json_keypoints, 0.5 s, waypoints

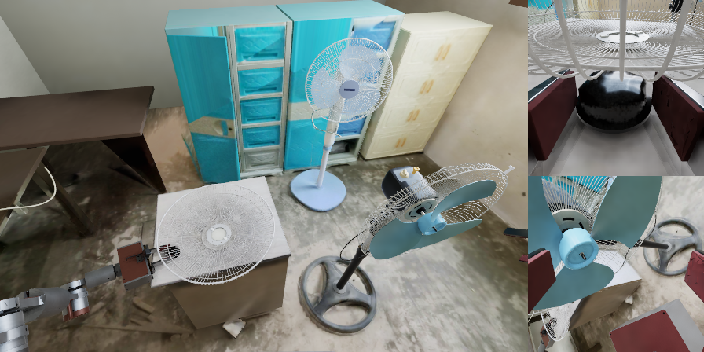R 387 -642 312, 67 30 -68, -44 -59 -68, 84. L 534 365 20, 49 -85 -19, -86 -50 0, 47. Base. Camera 62 3 886, 71 0 -70, 0 -100 0
{"right": {"points": [307.4, -677.1, 394.0, 409.9, -610.8, 347.2, 364.6, -672.4, 276.6]}, "left": {"points": [475.2, 466.4, 43.3, 505.6, 347.9, 19.8, 563.4, 381.6, 20.1]}, "base": [0.0, 0.0, 0.000]}

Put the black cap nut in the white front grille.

{"right": {"points": [307.3, -677.1, 393.9, 409.9, -610.9, 347.0, 364.6, -672.3, 276.4]}, "left": {"points": [469.7, 475.5, 43.0, 518.9, 368.0, 19.4, 539.0, 379.7, 19.5]}}
